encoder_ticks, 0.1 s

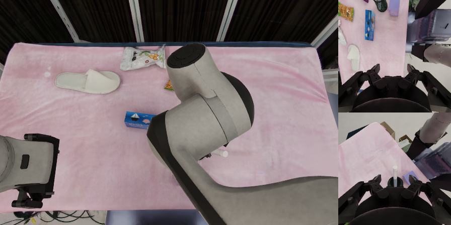R joints 17 0 2 -128 -13 108 109, 424 -151 229, -24 -31 -92, -78 62 -1, 85. L joints 0 -42 0 -153 -1 114 45, 335 251 323, 3 -2 -100, -100 -2 -3, 85. Camera 278 -24 849, 35 1 -93, -1 -100 -1
2241,2043,2074,586,1901,3276,3289,85,2052,1575,2052,303,2039,3341,2559,85

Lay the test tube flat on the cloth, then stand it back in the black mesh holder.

2242,2039,2074,590,1906,3267,3285,85,2052,1575,2052,303,2039,3341,2559,85
